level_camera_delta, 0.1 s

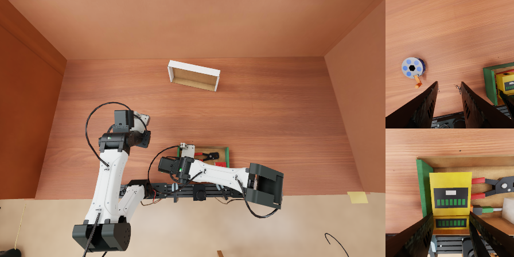R -29 817 79, -1 97 23, 100 2 -6, 56. L -217 728 193, 7 94 33, 97 1 -24, 41. Camera 878, 0 95 30, 100 0 0

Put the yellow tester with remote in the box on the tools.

R507522499499500495460 L500500500500500500499
